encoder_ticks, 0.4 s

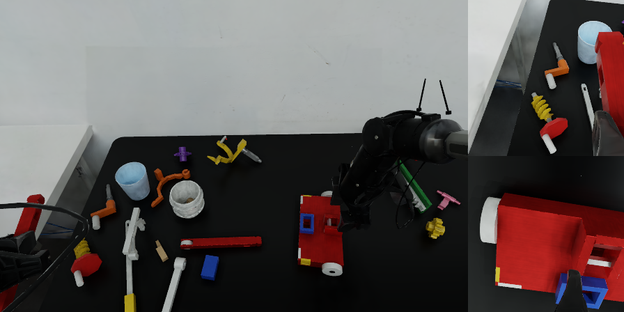R joints 15 111 -71 9 52 100, 341 -177 99, -2 14 -99, -100 2 2, 55. L joints 8 31 -31 2 42 -4, 199 324 290, 79 11 -61, 14 -99 0, 18. Camera 20 25 635, 68 3 -73, -1 -100 -4
2221,3314,1245,2147,2641,3187,55,2134,2401,1693,2074,2524,2000,18

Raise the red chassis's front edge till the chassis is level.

2197,3293,1267,2175,2615,3256,56,2134,2401,1693,2074,2524,2000,0
